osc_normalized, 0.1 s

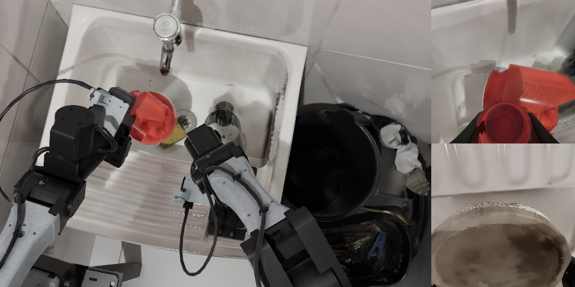R 196 -58 -24, -18 -16 -97, 98 -1 -18, 92. L 312 173 96, 70 -20 -68, -30 -96 -2, 32. Camera 111 -35 1073, 18 4 -98, 19 -98 0

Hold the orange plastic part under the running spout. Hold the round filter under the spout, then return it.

[-0.027, -0.026, -0.019, -0.017, 0.037, 0.002, -0.74, 0.049, -0.062, 0.015, -0.022, -0.081, -0.038, 0.49]
